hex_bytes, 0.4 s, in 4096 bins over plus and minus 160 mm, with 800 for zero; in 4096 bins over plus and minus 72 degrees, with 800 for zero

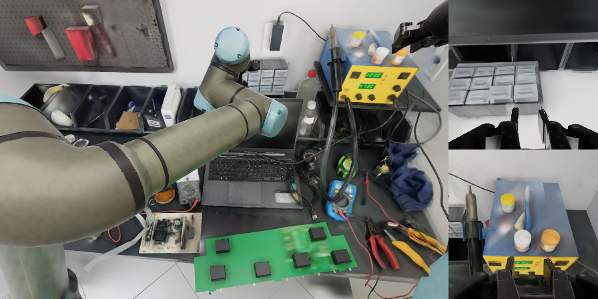R 442 296 554, 5 77 64, 100 0 -9, 39. L 38 438 714, 9 64 76, -99 0 12, 26. Camera 760, -3 78 63, 100 3 0

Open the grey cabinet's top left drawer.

9FC7499E680080080077D8CB7F9A7A7F58027F779F
